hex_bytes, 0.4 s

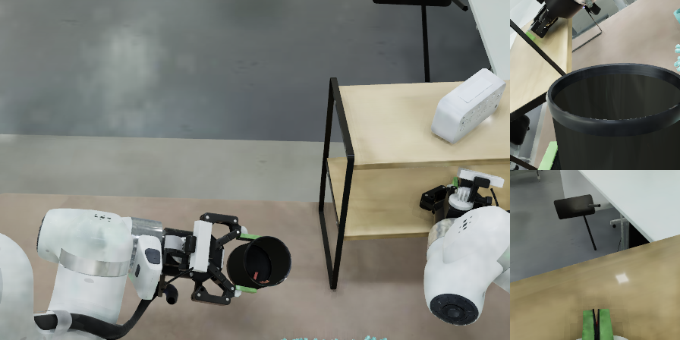R 378 900 849, 27 22 94, 96 0 -28, 5. L 3 893 661, 93 35 9, -9 47 -88, 80. Camera 1075, 0 71 70, 100 0 0

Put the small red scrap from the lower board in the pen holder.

8107FE7737FB7E97F9FF98008008008008008008B1
